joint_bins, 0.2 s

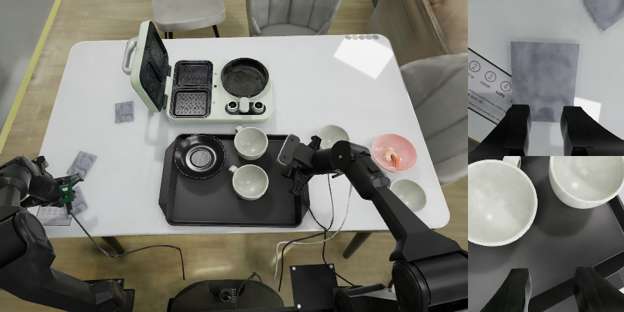R joints 10 87 -58 29 44 -72, 325 -156 139, 31 39 -87, 89 -43 12, 29. L joints 34 101 -61 -4 50 5, 270 470 60, 5 4 -100, 53 -85 0, 20. Camera 7 -13 856, 44 1 -90, -1 -100 -1

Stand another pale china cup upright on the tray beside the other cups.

100 135 113 129 137 121 91 128 128 128 128 128 128 61
